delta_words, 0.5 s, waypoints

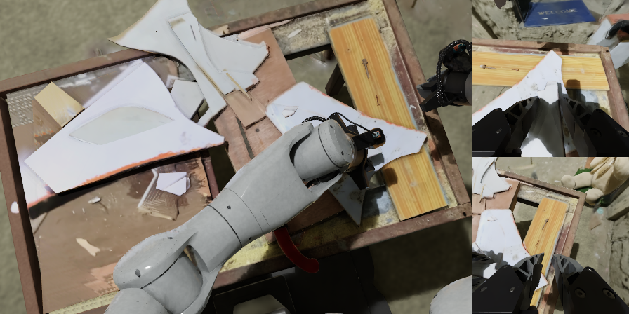R 371 954 340, -25 90 36, 83 1 56, 18. L 259 1025 227, 52 83 19, 34 0 -94, 34. Camera 1100, 0 98 21, 100 0 0

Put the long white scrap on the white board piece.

R right 0 close 1 L right 3 down 42 tipnear 1 tipleft 1 close 34
